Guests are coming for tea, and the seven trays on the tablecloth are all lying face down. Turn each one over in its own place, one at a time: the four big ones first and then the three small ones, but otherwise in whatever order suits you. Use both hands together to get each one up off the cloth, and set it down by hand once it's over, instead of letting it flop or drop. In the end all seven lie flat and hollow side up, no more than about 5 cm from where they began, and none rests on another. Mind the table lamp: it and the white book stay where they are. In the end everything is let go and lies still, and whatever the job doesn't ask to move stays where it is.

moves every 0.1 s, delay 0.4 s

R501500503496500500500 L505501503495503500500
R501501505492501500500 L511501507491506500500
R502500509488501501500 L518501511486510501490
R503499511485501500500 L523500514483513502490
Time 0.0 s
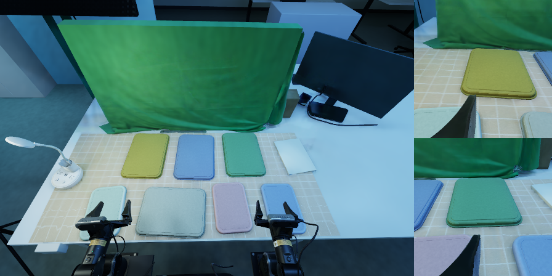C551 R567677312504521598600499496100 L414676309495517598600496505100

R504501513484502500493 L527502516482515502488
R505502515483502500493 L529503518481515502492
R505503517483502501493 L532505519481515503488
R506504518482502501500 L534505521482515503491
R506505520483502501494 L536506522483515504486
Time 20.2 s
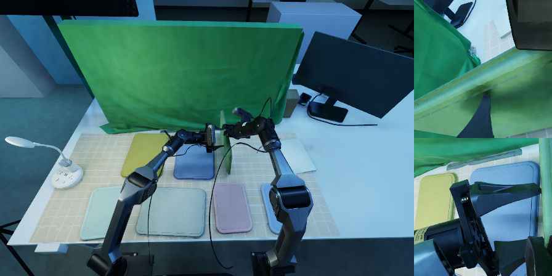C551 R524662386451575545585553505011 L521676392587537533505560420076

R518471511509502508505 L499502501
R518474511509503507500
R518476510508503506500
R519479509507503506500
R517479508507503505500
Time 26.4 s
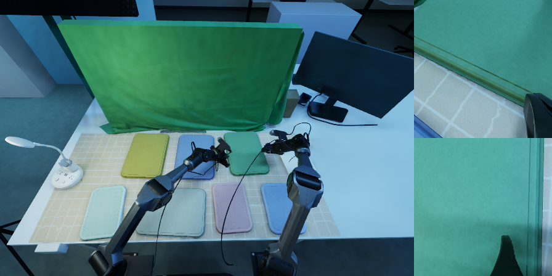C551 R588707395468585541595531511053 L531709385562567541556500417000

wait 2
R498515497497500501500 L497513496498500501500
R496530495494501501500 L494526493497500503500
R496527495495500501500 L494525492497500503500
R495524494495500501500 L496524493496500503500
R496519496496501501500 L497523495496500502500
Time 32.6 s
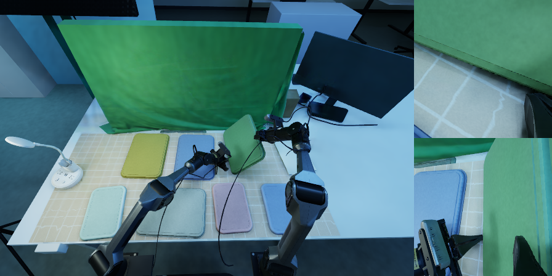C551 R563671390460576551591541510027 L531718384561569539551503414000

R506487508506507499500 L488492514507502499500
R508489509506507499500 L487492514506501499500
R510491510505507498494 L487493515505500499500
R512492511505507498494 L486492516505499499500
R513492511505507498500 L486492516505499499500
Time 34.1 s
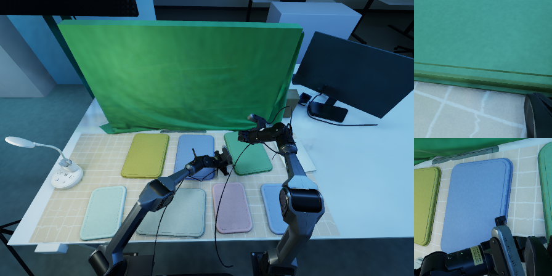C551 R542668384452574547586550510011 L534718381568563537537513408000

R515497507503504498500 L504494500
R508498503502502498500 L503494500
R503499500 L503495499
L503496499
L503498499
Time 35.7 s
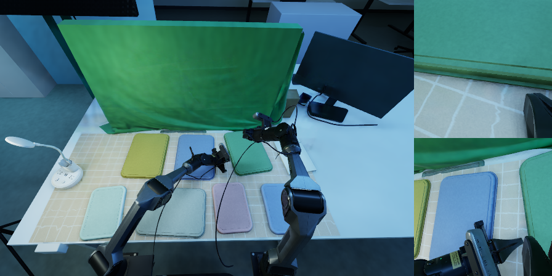C551 R552668388458574553589545508021 L532715384568561540540515409000

R519520503498496499500 L502487500
R519520503499496499516 L502493498498498499500
R522523504499496498516 L502498496496497500500
R527528505498495497508 L503500494494495500500
R519521503498496499500 L502501495496496501500
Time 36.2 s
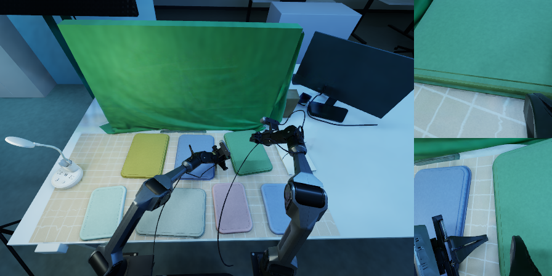C551 R564678389461577550591539510036 L533708385570558542541516410000

R519522503498496499500 L502500495495496501500
R521525503498496498500 L502499496495496500500
R526530504498496497500 L502499495494495500500
R518523502498497498500 L501501496496497501500
R518524501498496498500 L501501495496497501500
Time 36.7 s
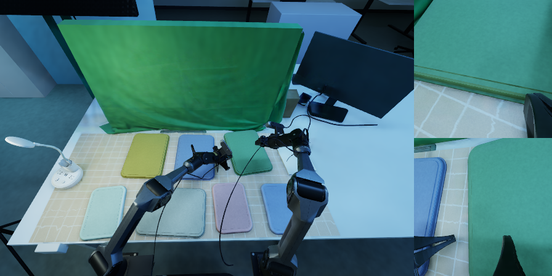C551 R574686391463579549593535513051 L535708383567560543546511412000

R518523502499496498500 L501501495496497501500
R519524502499496498500 L501501495495497501500
R517523502498497499500 L501501496496497501500
R513518501498497499500 L501500497497497501500
R509515501499497499500 L500502497497498501500
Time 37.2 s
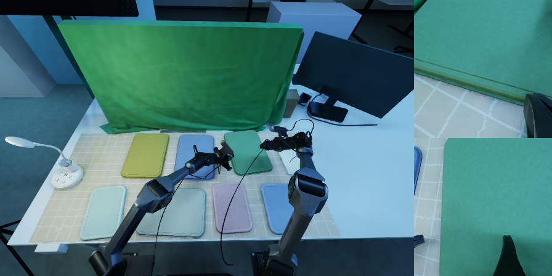C551 R583696392465581547594532515051 L536708382565563543551505414000

R507513500 L500502498497499501500
R506511501 L500502498
R505510501 L499503498498499501500
R505509501499498500500 L499506497
R504509501 L499507497498499502500
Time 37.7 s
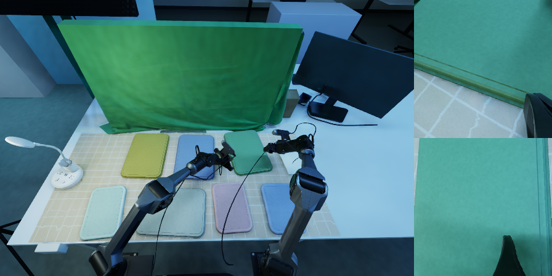C551 R589703393466583545594530517051 L536708381564564543555502416000

R504509501 L499506497498499502500
R503507500 L499506498
R501505499 L498506498
R499504500 L498506499
R499503500 L498506499
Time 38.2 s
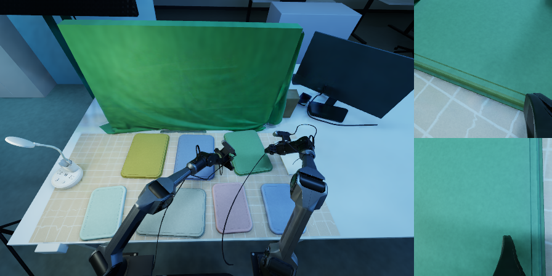C551 R591706393466583545594529518051 L537707380563564543556500417000

R499503500 L498505499
R499503499 L499504499
R499503499 L499503500
L500503500
hold
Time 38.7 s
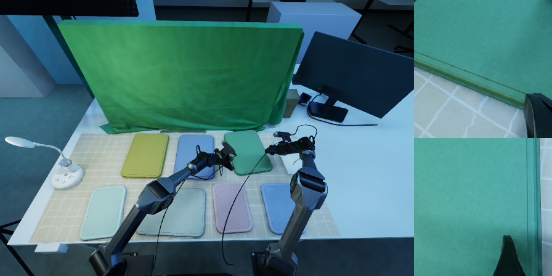C551 R592706394466583545594529518051 L537708380563565543556500417000

hold
hold
hold
hold
hold
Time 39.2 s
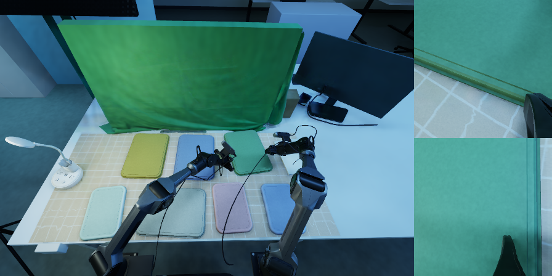C551 R592707394466583544594529519051 L536709380562566542556500417000

hold
R497514498497500500500 L497512499498500501500
R495528496494500501500 L494525497497499503500
R495531495493500501500 L493532496496500504500
R496529495493500501500 L493534497496499504500
R497516497496500500500 L495523499498499502500
R498506499 L496512501
L497505503
R499501501 L497504502
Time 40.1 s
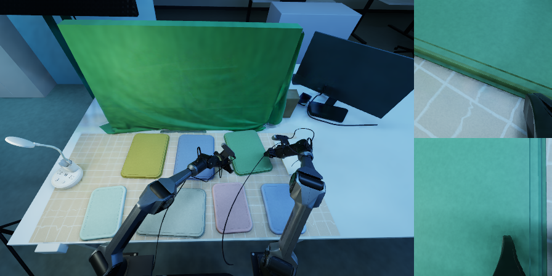C551 R592715392464585539593532517051 L536716378560569540556499417000

R493501500 L498504502
R489501498 L499504502
R484501497 L501504502
R482501496 L502503502
R484500497 L503503502
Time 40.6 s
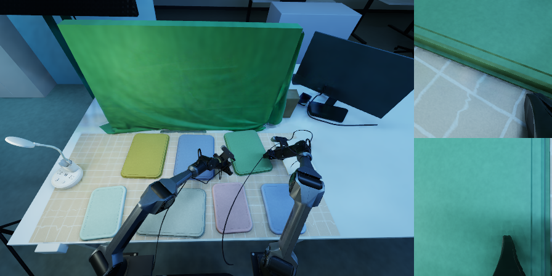C551 R592716392464585538593532517051 L535718378560570540556499417000

R486500497 L503503501
R486500497 L503503499
R486500497 L502504498
R483499497 L503504498
R480498496 L503504498
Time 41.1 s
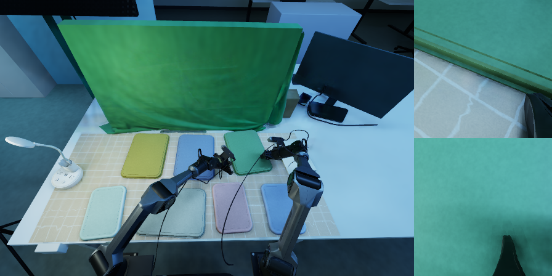C551 R588717391466586538594530517051 L536718379560569541557499418000

R479497496498499502500 L504504498
R479497495498498503500 L504504497
R479498495498498503500 L503505497
R480498495498498503500 L503505496
R480498495497498503500 L503505496
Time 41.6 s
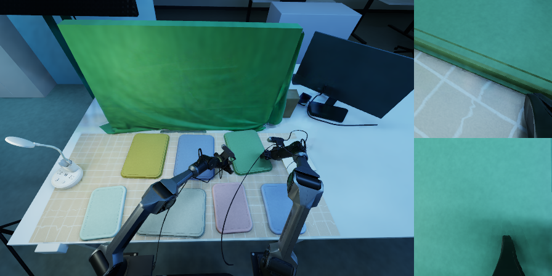C551 R588716391468586540595528515052 L536718380560569541557499418000

R479498495497497503500 L503505496
R479498496497497503500 L503505496
R481499496498497503500 L503505496
R481500496498497504500 L503504496
R481501495498497504500 L503504496
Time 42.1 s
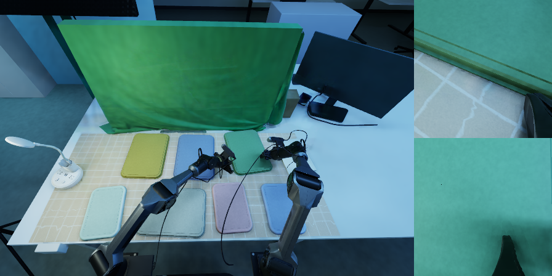C551 R587716391469586540595528514052 L536717380559569541557499418000

R482501496497497504500 L503504496
R483501496497497504500 L503505496
R482501496497497504500 L503505496
R482501496497497504500 L503504496
R483501496497497504500 L503504496
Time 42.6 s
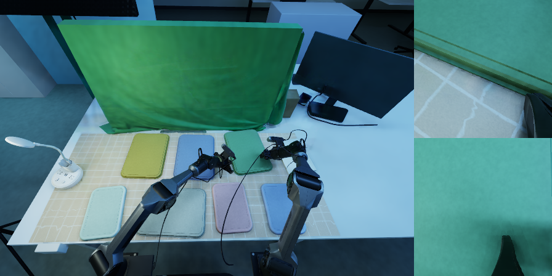C551 R587716391469586540595527514052 L536717380559569541557499418000

R483501496498497504500 L503504496
R483501496498497504500 L503505496
R483501496497497504500 L503505496
R483501496497497504500 L503504496
R483501496497497504500 L503504496
R483494497498497504500 L503504496
R483487499498497504500 L503505496
R483479498498497504500 L503504496
R482472498499497504500 L503504495
R480464497500497504500 L504505495
R478459496501498504500 L504505495
R475457495502498503500 L504503495
R474457494503498503500 L504502494
R477470494501497503500 L504503493
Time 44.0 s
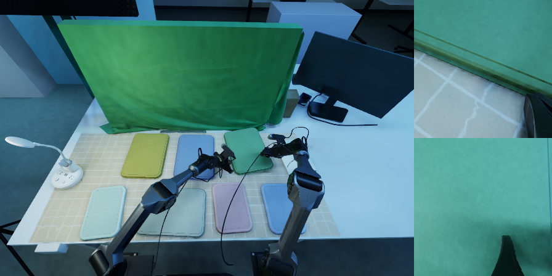C551 R586708391469585542595528514052 L536717381559569541558500418000

R473477491500497502491 L505502493
R469480488500496500491 L505501493
R467482487499496500495 L505501492
R465484488500497496493 L506500492500503500500
R466486488500498493493 L507499493502505499500
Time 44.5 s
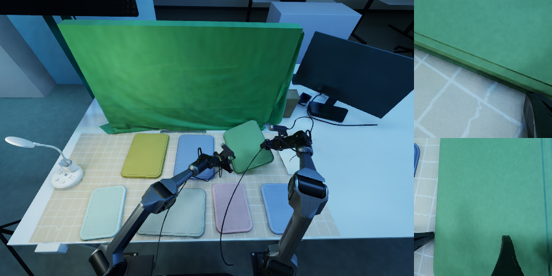C551 R581689391468582548595527517049 L535717381559569541558499419000

R468490489500499490491 L507498493504506498500
R472493490500500489494 L508497493505507497500
R476498491500501489492 L509494493506507496500
R479501492500502488494 L509494494506507496500
R482503493500502488493 L509494494506507496500
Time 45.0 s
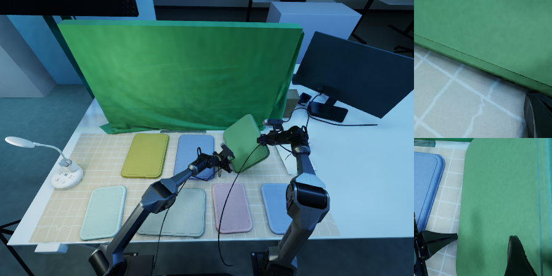C551 R569674389474580555596516522038 L534718381559570540556501417000

R485505494500503488495 L508493494506507497500
R489507496500503490493 L507493494506506497500
R494508498500504491495 L505493494505505497500
R501511500499504493500 L504493495503504498500
R503512500499504494500 L504493495503504498500
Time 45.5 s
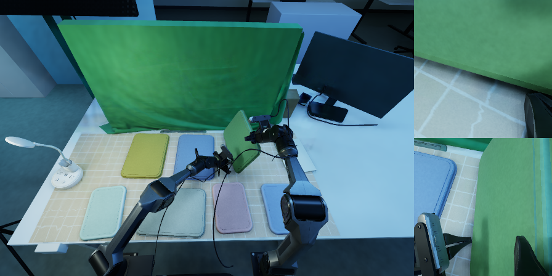C551 R556666386486579560597499524027 L535718381565564540549505413000

R504512500498504495500 L503492496502503499500
R503512500498503496500 L503492496502503499500
R506513501498503497500 L502492497502502499500
R507512502498503496494 L502492497502502498500
R507512502499504496494 L502492498502503498500
